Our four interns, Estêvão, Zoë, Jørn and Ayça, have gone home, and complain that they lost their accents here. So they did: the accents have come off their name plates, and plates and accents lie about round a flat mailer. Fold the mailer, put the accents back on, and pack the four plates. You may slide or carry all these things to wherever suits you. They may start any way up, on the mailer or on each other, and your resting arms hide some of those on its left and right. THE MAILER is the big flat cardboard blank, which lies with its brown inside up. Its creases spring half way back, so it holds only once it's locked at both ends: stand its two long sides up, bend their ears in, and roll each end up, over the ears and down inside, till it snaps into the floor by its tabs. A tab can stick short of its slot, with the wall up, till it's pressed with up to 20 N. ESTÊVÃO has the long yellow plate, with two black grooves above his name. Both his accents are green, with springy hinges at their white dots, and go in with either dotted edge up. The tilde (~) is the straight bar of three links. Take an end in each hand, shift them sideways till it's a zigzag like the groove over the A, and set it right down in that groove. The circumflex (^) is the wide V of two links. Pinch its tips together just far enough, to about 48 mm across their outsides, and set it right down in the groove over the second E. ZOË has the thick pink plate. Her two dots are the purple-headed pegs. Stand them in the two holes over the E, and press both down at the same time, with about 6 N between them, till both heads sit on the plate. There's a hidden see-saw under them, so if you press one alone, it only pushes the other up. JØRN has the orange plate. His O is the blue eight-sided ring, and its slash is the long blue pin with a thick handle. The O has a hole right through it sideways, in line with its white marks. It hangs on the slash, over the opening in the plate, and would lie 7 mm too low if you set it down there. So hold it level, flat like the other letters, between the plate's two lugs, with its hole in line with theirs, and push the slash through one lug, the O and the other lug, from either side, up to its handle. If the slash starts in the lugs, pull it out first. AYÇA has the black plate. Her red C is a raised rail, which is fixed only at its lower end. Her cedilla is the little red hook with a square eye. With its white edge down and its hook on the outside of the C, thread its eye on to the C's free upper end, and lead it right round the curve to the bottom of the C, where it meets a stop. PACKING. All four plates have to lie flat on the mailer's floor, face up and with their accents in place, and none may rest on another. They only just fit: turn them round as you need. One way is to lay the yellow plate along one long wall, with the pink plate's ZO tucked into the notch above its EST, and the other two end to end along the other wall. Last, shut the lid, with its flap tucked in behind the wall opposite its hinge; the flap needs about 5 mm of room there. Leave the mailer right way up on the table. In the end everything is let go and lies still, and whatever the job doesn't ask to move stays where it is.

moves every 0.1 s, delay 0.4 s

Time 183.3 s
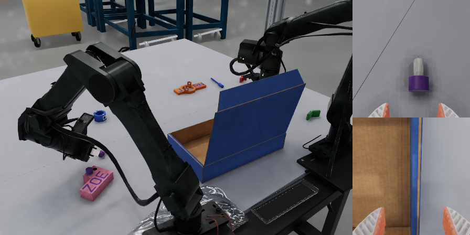C531 R569629483500600503585499553045 L432646447532571562588501453037

L510511507499499496500
L510511506498499496500
L510512505498500496500
L511513505498500496500
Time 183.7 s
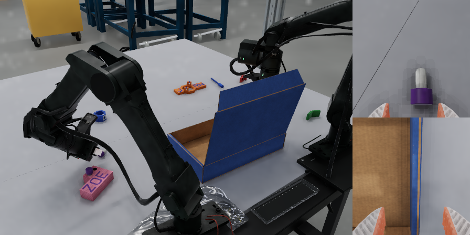C531 R569629483500600503585499553045 L434648450531571563588503453037

L510513505499500497500
L509511503498500497500
L508509501498500496500
L507508500498500496500
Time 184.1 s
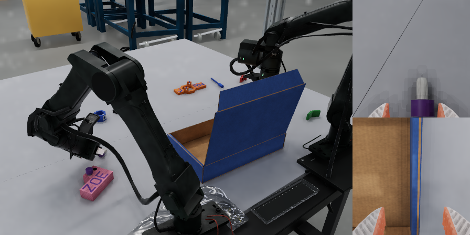C531 R569629483500600503585499553045 L435649452531571563588503453037

L506508500498500497500
L506507500499500497500
L506506500499500497500
L506506500499500497500
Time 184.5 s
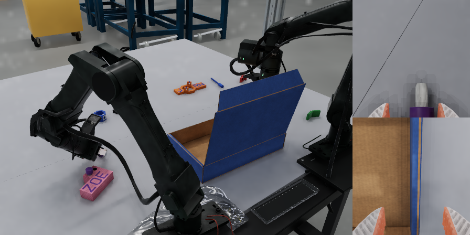C531 R569629483500600503585499553045 L435650453531571563588503453037

L506506500
L506506500
L506506500
L506506500
L505506501
L504504501
L502501501
hold
L501500501500501500492
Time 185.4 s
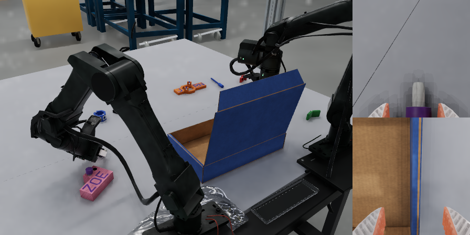C531 R569629483500600503585499553045 L436652453532571563589500454037

L501500501500501500492
L501500501500501500484
L501500501500501500484
L501500500500501500486
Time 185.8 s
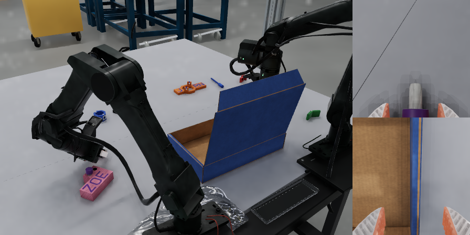C531 R569629483500600503585499553045 L437652453533571563589500454034

L501500500500500500492
L500500501500500500493
L501500500500500500492
hold
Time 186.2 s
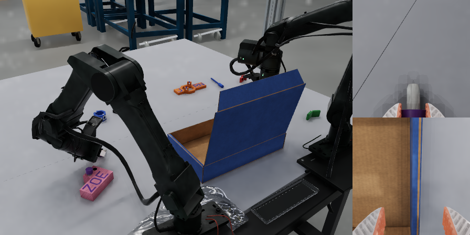C531 R569629483500600503585499553045 L437652453533571562589500453018

hold
hold
hold
hold
